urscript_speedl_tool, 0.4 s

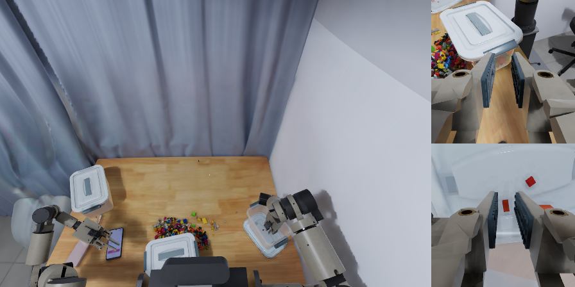R 332 1214 488, 0 100 0, -45 0 89, 15. L -451 1027 337, 80 54 -27, -33 1 -94, 16. Camera 1258, 1 71 70, 100 -2 0

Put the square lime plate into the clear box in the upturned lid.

speedl(in_tool([0.000, 0.000, -0.016, 0.00, 0.00, 0.00]), a=5) # right
rq_move(206) # right
speedl(in_tool([0.000, 0.000, 0.000, 0.00, 0.00, 0.00]), a=5) # left
rq_move(201) # left
